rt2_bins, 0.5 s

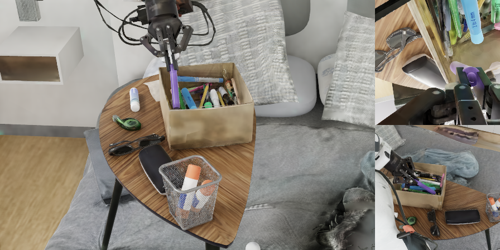R 668 241 160, 15 -61 -77, 95 -13 29, 13. Camera 656 -1123 820, 3 86 -52, 100 -4 -1

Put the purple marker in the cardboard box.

0 128 130 105 123 125 129 254
